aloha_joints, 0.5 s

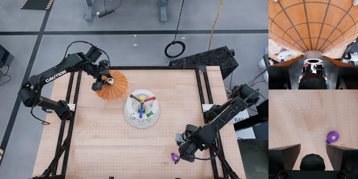R joints 42 87 57 -55 0 60, -181 -258 98, -6 8 -100, -95 30 8, 53. L joints 43 80 69 -53 29 46, 157 166 214, -9 -60 -80, 99 -16 0, 36. Camera -265 1 1040, 41 3 -91, 1 -100 -2
[0.752, 1.403, 1.201, -0.918, 0.504, 0.810, 0.44, 0.726, 1.514, 1.001, -0.956, 0.004, 1.048, 0.67]

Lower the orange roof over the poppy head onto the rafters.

[0.672, 1.444, 1.323, -0.976, 0.477, 0.763, 0.00, 0.790, 1.654, 1.111, -1.018, 0.000, 1.166, 0.67]
